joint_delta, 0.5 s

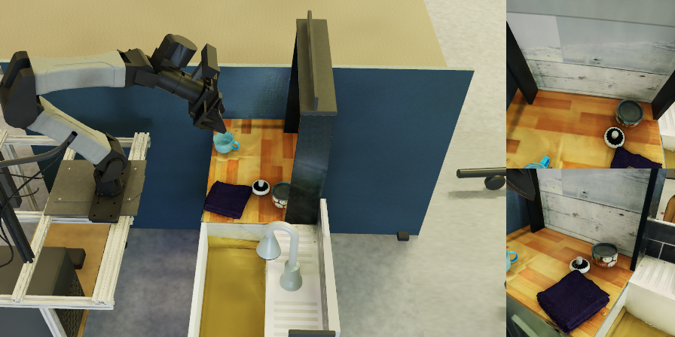R joints 27 54 42 -24 17 10, 274 90 289, 83 8 -56, 12 -99 2, 73. Camera 379 -948 1184, -2 70 -71, 100 3 0

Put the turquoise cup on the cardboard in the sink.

R853591289792860708500
